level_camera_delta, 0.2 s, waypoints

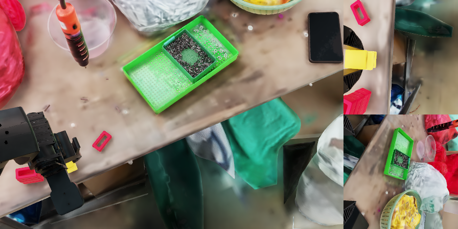R 361 752 346, -68 58 45, 57 1 82, 94. L -239 940 230, -6 99 11, -91 0 -42, 31. Camera 986, 0 94 34, 100 0 0

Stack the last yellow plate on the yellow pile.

L500505499500500500494
